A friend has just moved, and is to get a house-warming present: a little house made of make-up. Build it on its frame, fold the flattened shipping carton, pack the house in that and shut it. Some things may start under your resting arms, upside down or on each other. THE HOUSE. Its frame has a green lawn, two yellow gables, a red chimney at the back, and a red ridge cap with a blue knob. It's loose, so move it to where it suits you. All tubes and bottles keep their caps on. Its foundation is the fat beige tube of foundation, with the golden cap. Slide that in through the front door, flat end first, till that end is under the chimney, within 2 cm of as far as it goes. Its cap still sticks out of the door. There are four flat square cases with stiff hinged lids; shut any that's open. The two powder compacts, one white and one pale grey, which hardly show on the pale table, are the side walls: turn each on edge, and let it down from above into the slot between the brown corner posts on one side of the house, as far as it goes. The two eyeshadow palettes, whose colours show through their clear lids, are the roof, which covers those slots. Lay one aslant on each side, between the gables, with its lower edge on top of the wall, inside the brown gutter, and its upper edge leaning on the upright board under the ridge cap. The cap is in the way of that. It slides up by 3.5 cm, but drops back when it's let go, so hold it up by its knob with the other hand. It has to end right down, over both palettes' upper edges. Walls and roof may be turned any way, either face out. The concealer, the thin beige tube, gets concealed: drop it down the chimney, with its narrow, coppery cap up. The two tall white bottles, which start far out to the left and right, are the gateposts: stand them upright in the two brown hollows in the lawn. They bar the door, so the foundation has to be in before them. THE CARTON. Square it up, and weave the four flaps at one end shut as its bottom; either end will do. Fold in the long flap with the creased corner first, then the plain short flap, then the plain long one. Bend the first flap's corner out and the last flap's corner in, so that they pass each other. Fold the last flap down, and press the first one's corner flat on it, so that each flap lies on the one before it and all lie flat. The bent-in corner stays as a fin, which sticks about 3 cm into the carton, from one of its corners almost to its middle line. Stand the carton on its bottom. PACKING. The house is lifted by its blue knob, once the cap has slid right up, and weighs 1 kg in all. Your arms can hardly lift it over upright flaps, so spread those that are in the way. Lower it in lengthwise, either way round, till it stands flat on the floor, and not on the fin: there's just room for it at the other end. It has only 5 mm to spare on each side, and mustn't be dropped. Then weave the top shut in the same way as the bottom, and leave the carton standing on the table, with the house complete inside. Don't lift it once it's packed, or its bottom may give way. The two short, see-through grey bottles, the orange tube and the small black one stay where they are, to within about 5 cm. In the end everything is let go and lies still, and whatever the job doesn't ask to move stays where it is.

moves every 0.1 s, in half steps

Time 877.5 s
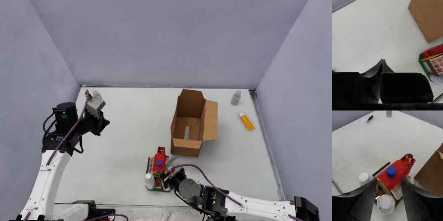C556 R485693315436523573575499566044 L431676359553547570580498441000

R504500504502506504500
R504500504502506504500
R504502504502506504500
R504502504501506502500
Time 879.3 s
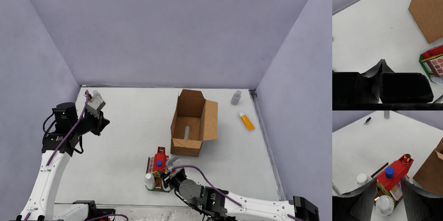C556 R486693316438521575577499564044 L431676360553546571580499440000

R481520534
R479520535
R480504523
R480498519500496504500
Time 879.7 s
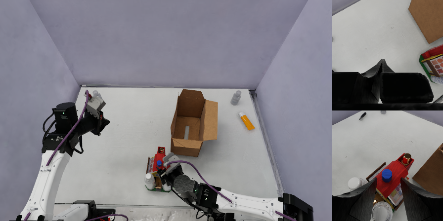C556 R484698320441524577579498562044 L431676360553546571580499440000

R481496516500496504500
R483498515
R485502514
R486500512500496504500
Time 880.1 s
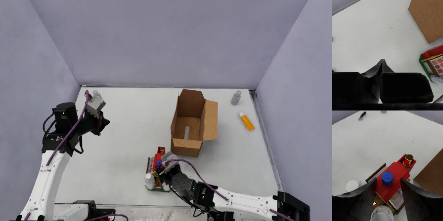C556 R482700322441525577579498562044 L431676360553546571580499440000

R488496508500496504500
R491502509
R491506509
R493508508
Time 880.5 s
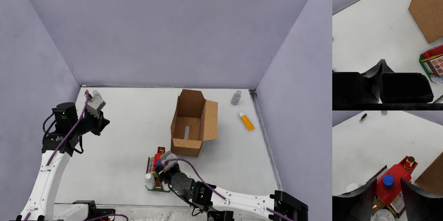C556 R481700323440524577579499562044 L431676360553546571580499440000

R495508507
R496502504
R496498504
R497498504
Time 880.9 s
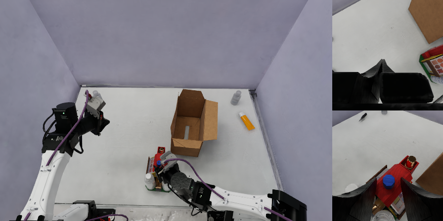C556 R481701323440524576579499562044 L431676360553546571580499440000

R497500504
R497500504
hold
hold
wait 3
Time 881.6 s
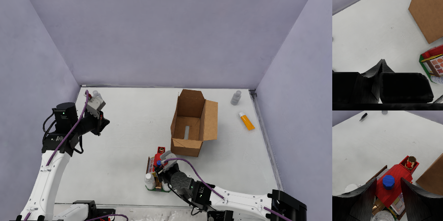C556 R481701323440524576578500562044 L431676360553546571580499440000

hold
hold
hold
hold
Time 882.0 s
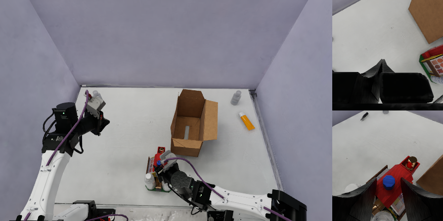C556 R480701323439524575577499563044 L431676360553546571580499440000

hold
R501498502503500501460
R501498502503500501460
R501498502501500502469
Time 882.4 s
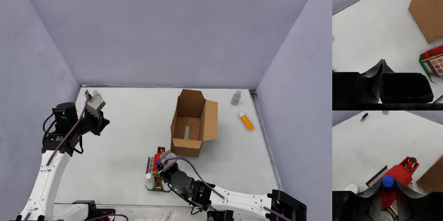C556 R480701324439524576578499563020 L431676360553546571580499440000

R500498500500500500482
R500498500500500500481
R500498500500500500481
R500498500
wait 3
R500476500501502502490
R500452500
R500432500
R500416500
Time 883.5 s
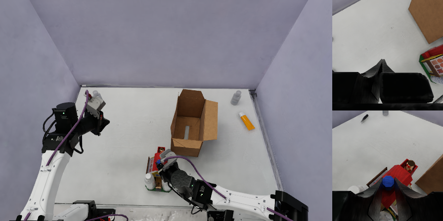C556 R480698324439524575578499563020 L431676360553546571580499440000

R500414500
R500416500
R502418499
R500406500503500505490
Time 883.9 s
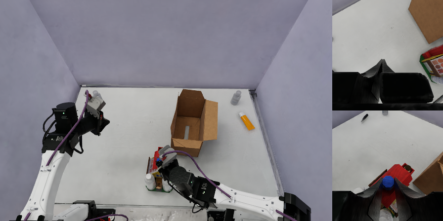C556 R481692323440529575577498563020 L431676360553546571580499440000

R498402501507500510490
R497400504510500515490
R495398507512502521490
R495394507513502522490
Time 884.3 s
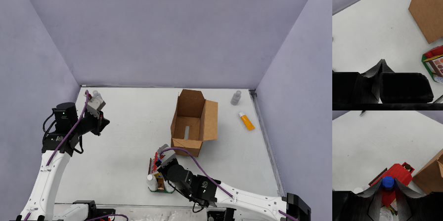C556 R481692322441534573577496564020 L431676360553546571580499440000

R493390508514502524490
R493388508514502524490
R492384511515504526490
R492380511516504528490
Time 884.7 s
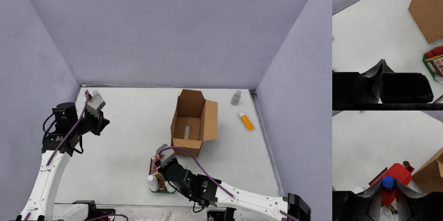C556 R482692322441537572576494565020 L431676360553546571580499440000

R490380512517504530490
R488382512518504531490
R488382512518504531490
R488382512519504533490
R488382512519504533490
R488380512519504533490
R488382512519504533490
R488382512519504533490
R488382512519504533490
R488382512519504533490
R488382512519504533490
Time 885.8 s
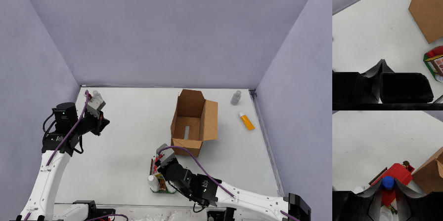C556 R482691322442538572576493565020 L431676360553546571580499440000

R488384512519504533490
R487386513517504534490
R484394512515506535490
R484408512513506531490
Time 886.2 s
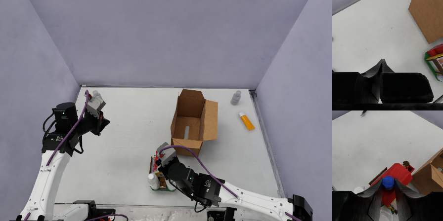C556 R482686322440534572575493565020 L431676360553546571580499440000

R486422512512506530490
R486428512512506528490
R486428512510506529490
R486428512510506529490
R486428512510506529490
R486428512510506529490
R486428512510506529490
R486428512510506529490
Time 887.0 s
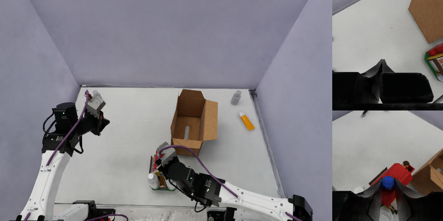C556 R482686322440534573575493565020 L431676360553546571580499440000

R486430512510506529490
R487436511509506527490
R488448508507504523490
R489460505506502521490
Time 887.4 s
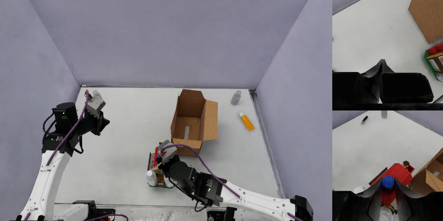C556 R482681323441530575577494564020 L431676360553546571580499440000

R488466504504500518490
R487468504504500518490
R487468504504500518490
R487468504504500518490
R488468504504500518490
R487468504504500518490
R488470504504500518490
R488470504504500518490
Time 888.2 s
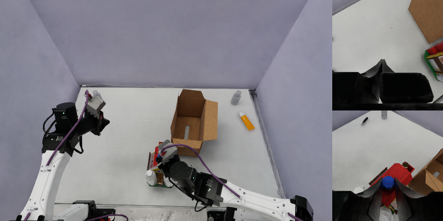C556 R482681323440529575577494564020 L431676360553546571580499440000

R488472504504500516490
R490472503504500516490
R490474503504500516490
R490474503504500516490
R490474503504500516490
R490474503504500516490
R490474503504500516490
R490476503503500514490
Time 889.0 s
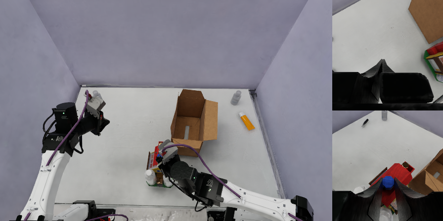C556 R482680323440528575577495563020 L431676360553546571580499440000

R490478503504500513490
R488482504504500512490
R488482504504500512490
R488482504504500512490
R474456497504500516490
R460428491505498520490
R450414485503498519490
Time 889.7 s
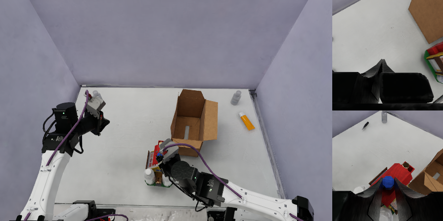C556 R481676323440526576578497563020 L431676360553546571580499440000

R446410482500498513490
R445428478495498509490
R452454479491498500490
R460470482489500492490
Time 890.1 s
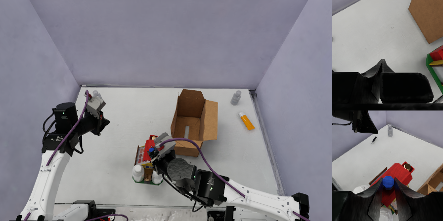C556 R475659321437520575577503564020 L431676360553546571580499440000

R465474484489500487490
R473458486492500488490
R481438489494500492490
R485422492
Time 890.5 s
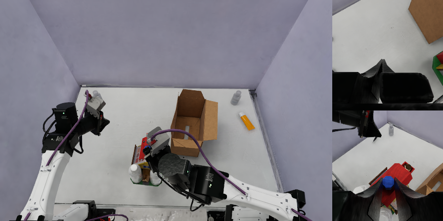C556 R472650319438524575577502564020 L431676360553546571580499440000

R488416495
R490420498
R491430500496502493490
R502446504495502489490
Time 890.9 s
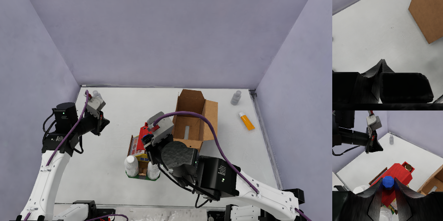C556 R473630319438521575577504563020 L431676360553546571580499440000

R514456511494502487490
R537482520496502487490
R554502527495502485490
R538522523495500485490
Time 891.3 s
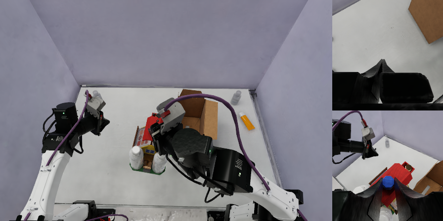C556 R479621322440520578580505560020 L431676360553546571580499440000

R545528518495494485490
R553518512498492492490
R540508505499488498490
R549506509502490499490
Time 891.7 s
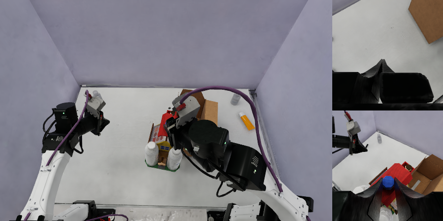C556 R490623326445525579582502557020 L431676360553546571580499440000

R548514516501490497490
R521530519497488495490
R520538523497488490490
R520538526497486490490
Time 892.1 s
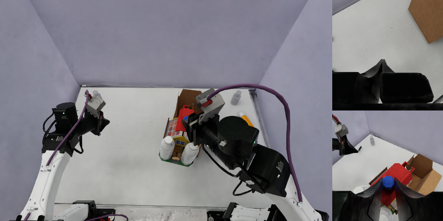C556 R504620329448522583585501553020 L431676360553546571580499440000

R506536521496484493490
R517532525496484493490
R523528529501484493490
R511526526499482494490
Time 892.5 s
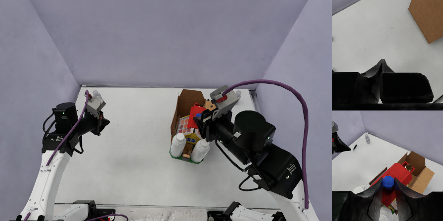C556 R515622333450523583586500551020 L431676360553546571580499440000

R504532545499482494490
R494532563499480494490
R476532559498476496490
R465532573499476498490
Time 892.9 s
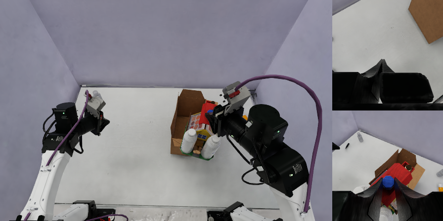C556 R524624337454525585588498548020 L431676360553546571580499440000

R451530582501476497490
R444528590502474499490
R445526579503476501490
R452522571503480501490
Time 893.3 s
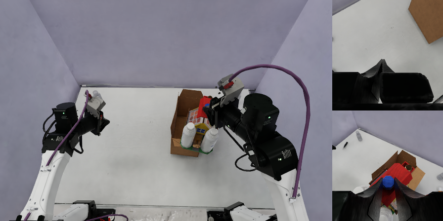C556 R523626344452527583586498551020 L431676360553546571580499440000

R459518561505482502490
R461518557504482503490
R461518557504482503490
R461520557503482501490
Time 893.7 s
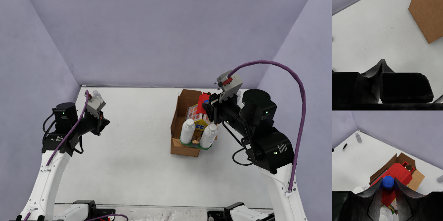C556 R522627349451526583586498551020 L431676360553546571580499440000

R460522555503482501490
R461522553503482501490
R463520552503482501490
R465518546503482501490
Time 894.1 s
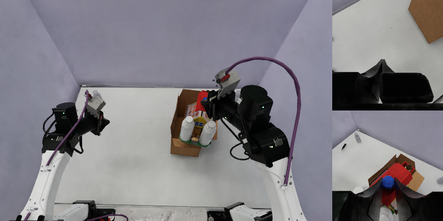C556 R522628352451527583586498552020 L431676360553546571580499440000

R464516540503484501490
R463516534503484501490
R465512529504484503490
R465510529504484503490
R464510527504484503490
R464510527504484503490
R464510527504484503490
R464510527504484503490
R466510548505484502490
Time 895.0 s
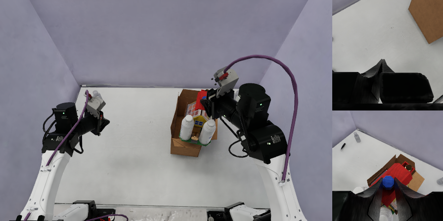C556 R521629354450527582585498552020 L431676360553546571580499440000

R468508570505484502490
R473504585507486501490
R484492588510490502490
R490470579517492503490
